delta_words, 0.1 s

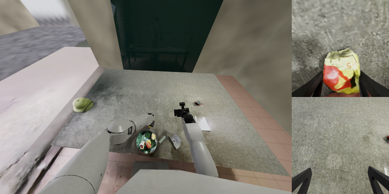R 343 734 428, 8 63 77, 99 -15 2, 89. L 42 998 364, -1 100 -4, 94 -1 -34, 52. Base. Camera 1028, 0 77 63, 100 0 0

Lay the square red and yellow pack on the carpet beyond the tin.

R right 0 open 1 L open 9 B500500500
